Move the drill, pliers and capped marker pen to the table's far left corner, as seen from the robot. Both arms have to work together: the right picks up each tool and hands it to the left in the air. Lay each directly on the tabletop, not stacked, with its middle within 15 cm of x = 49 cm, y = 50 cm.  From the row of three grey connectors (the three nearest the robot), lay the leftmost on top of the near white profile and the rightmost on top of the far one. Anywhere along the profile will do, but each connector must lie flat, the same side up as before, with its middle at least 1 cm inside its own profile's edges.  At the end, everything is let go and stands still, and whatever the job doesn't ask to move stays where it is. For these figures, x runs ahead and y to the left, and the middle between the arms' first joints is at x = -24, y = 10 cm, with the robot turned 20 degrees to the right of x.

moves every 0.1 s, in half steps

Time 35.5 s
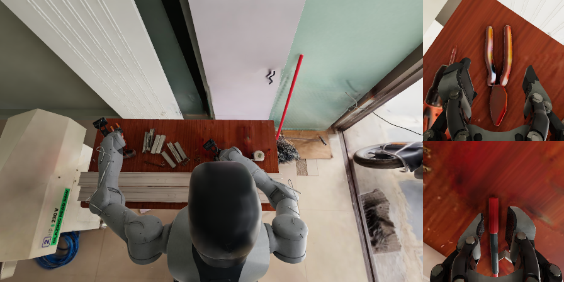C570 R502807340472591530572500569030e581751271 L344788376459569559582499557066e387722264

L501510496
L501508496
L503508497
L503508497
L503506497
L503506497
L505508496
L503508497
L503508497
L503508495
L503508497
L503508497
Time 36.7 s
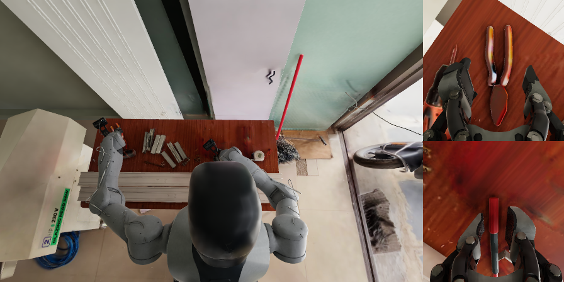C570 R502807340472591530572500569030e581751271 L343788376459569559582499558066e386722264

L501508496
L503508497
L503508497
R500500500500500500470 L525504493502502491470
R500500500500500500470 L549498491504506482470
R500500500500500500482 L569494485505510474480
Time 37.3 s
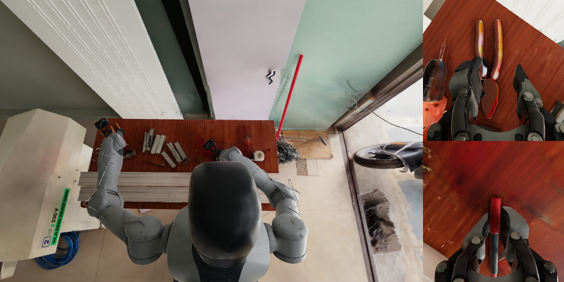C570 R502807340472591530572500569013e581751272 L350787376467571562583491555039e385722261

R500500500500500500488 L578492483508510469495
R489488499500500500488 L590492480509512464500
R481476497500500500488 L598492479510514462500
R478444504499502504490e501484525 L598488479510514462500
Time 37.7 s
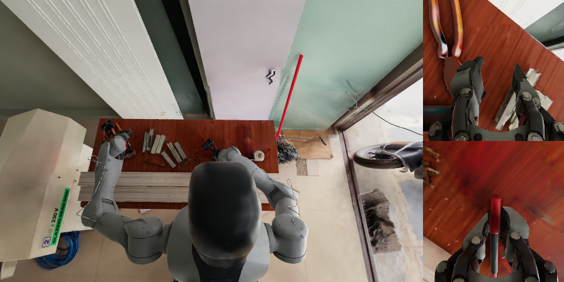C570 R500804340471591529572501569013e580751273 L369783373492571570582465546036e381722252

R484420511497504511490e508476529 L598490479508512462500
R482424532493510527490 L598488479508512462500e504524462
R475444544488518539490 L600488479510514460500e509530464
R472462549483522544490 L604490478509512458500
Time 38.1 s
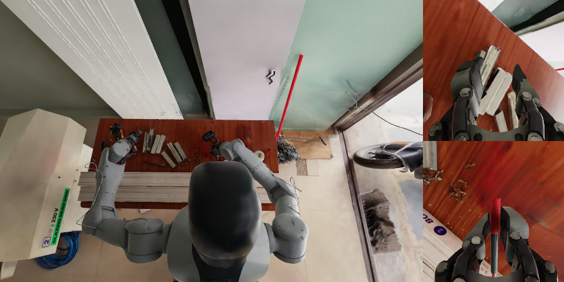C570 R494791345455585525575521562013e579749276 L389779370517564575572440534036e382726245

R466470544482520546490 L602492478510512460500
R467472546482522546490 L604490480510514460500
R467472546482522546490 L602490478510512460500
R466472544480520547490 L602488478510512460500
